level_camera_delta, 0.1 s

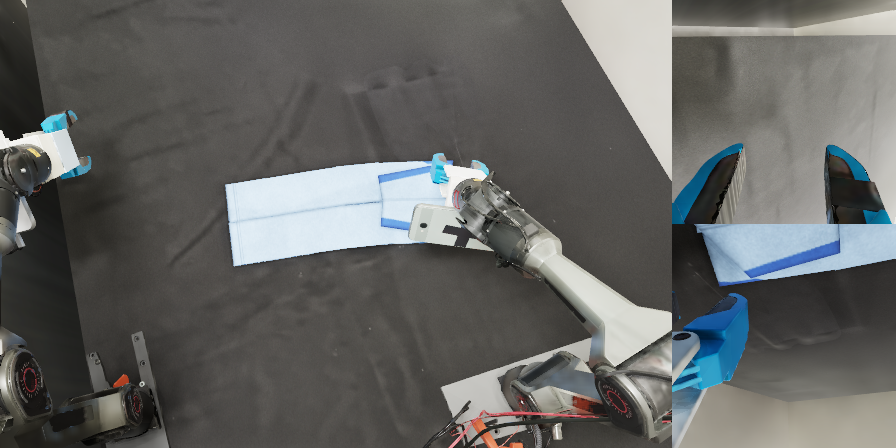R 207 884 416, 1 83 56, -99 -8 14, 47. L -442 818 433, -13 82 55, -21 -57 80, 56. Camera 952, -1 94 33, 100 1 0

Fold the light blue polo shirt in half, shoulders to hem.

R501501500501498499499 L496492503503500503501
